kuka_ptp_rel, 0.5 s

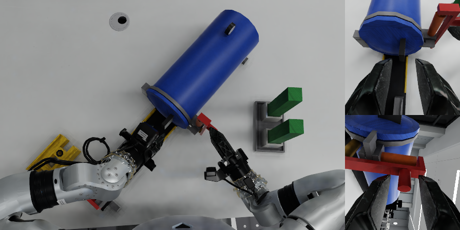R joints -50 -61 122 -43 -4 64 -72, 243 -84 135, 86 51 3, -9 10 99, 33. L joints -61 75 -67 -52 -108 24 46, 243 43 164, 59 -49 -65, -64 -77 0, 27. Camera 123 12 839, 23 -1 -97, -4 -100 0

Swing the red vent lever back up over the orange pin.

R: PTP_REL {A1 1.93, A2 -1.97, A3 2.18, A4 -1.40, A5 -1.81, A6 0.49, A7 -2.45}
R: GRIP(33.7)
L: GRIP(28.0)
